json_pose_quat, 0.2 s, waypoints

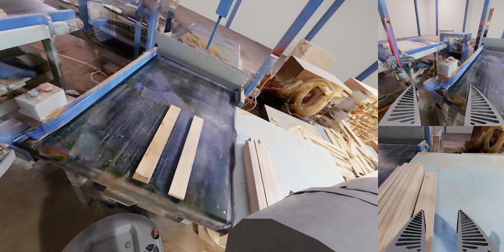R 21 -777 87, 65 -40 -64, -52 -85 0, 76. L 350 253 194, 93 -2 -38, -2 -100 0, 119. Base. Head -29 51. Camera 68 -4 613, 54 -48 -69, -35 -87 33
{"right": {"position": [0.021, -0.777, 0.087], "rotation": [0.116, 0.873, -0.243, 0.407], "gripper": 0.076}, "left": {"position": [0.350, 0.253, 0.194], "rotation": [0.007, 0.830, -0.008, 0.558], "gripper": 0.119}, "base": [0.000, 0.000, 0.000], "head": [-0.500, 0.884]}

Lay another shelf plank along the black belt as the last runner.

{"right": {"rotation": [0.112, 0.872, -0.248, 0.408], "gripper": 0.116}, "base": [0.000, 0.000, -0.001], "head": [-0.500, 0.881]}
